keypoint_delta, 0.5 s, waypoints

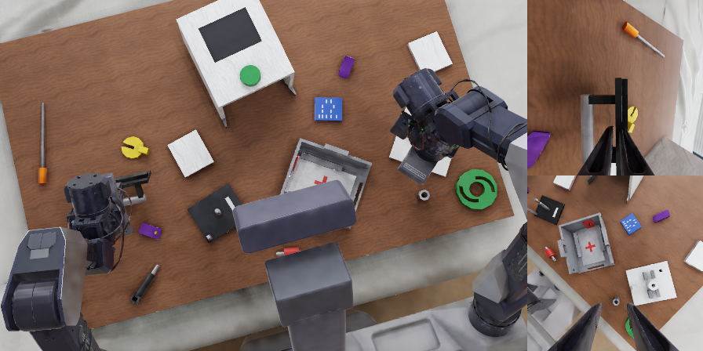R 267 1133 204, -5 100 -7, 54 9 83, 31. L -278 1239 165, -1 84 55, -22 -54 81, 7. Camera 1342, 0 99 15, 100 0 0

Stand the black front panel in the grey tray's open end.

R428493528431477495470502455 L661453566528502496536490510
